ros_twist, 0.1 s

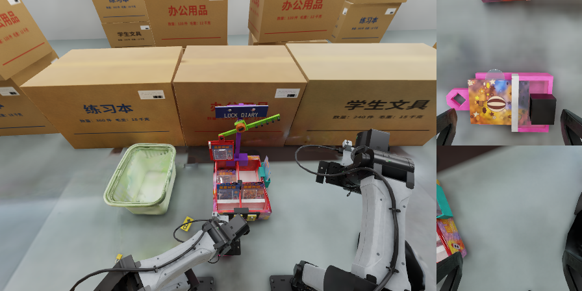R 250 -309 296, 42 -17 -89, -37 -93 0, 97. L 131 76 46, 23 0 -97, -3 -100 0, 97. Camera -71 69 822, 68 1 -73, -1 -100 -2

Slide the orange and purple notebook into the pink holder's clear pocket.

right_twist: {linear: {x: 0.000, y: 0.000, z: 0.000}, angular: {x: 0.00, y: 0.00, z: 0.00}}
right_gripper: {position: 0.098}
left_twist: {linear: {x: 0.010, y: -0.012, z: -0.038}, angular: {x: -0.06, y: -0.02, z: 0.01}}
left_gripper: {position: 0.098}
